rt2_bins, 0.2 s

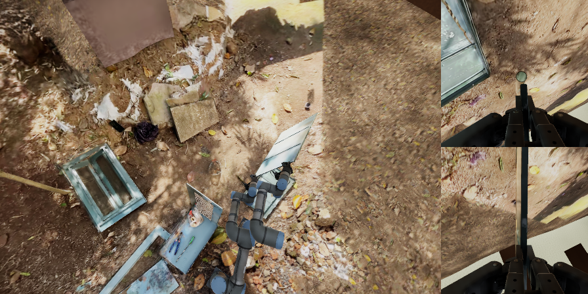R -24 -862 720, 6 -86 -50, 89 -19 42, 7. L 174 -735 353, 16 -72 -68, 89 -20 42, 8. Camera 129 15 2518, 22 -35 -91, -85 -53 0

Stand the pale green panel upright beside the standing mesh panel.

0 134 124 134 129 134 133 255 122 128 128 128 135 133 255
